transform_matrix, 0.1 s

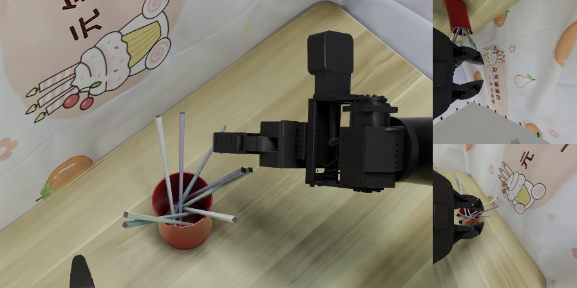R 415 -95 193, 69 6 -72, -47 -72 -51, 30. L 403 169 294, 77 -61 21, -24 3 97, 43. Camera 166 218 949, 30 -35 -89, -76 -65 0
right matrix: 0.554 -0.465 0.690 0.415 -0.686 -0.725 0.063 -0.095 0.471 -0.508 -0.721 0.193; gripper: 0.030
left matrix: 0.597 -0.241 0.765 0.403 0.793 0.035 -0.608 0.169 0.120 0.970 0.212 0.294; gripper: 0.043

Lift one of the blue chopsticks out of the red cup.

right matrix: 0.555 -0.464 0.691 0.416 -0.687 -0.724 0.066 -0.095 0.470 -0.511 -0.720 0.192; gripper: 0.032
left matrix: 0.598 -0.241 0.765 0.403 0.792 0.034 -0.609 0.168 0.121 0.970 0.211 0.294; gripper: 0.044
